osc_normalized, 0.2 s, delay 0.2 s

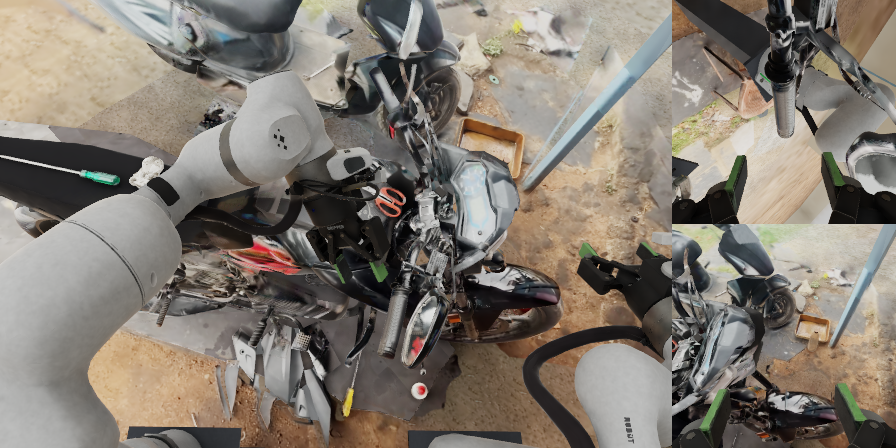R 351 -498 1186, 83 3 -56, 2 -100 -2, 91. L 302 -89 1169, -65 -41 -64, -17 -74 65, 70. Camera 56 -46 1915, 41 1 -91, 1 -100 0

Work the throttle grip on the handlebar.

[0.000, 0.000, 0.000, 0.000, 0.000, 0.000, -1.00, 0.002, 0.001, -0.001, 0.000, 0.000, 0.000, -0.53]
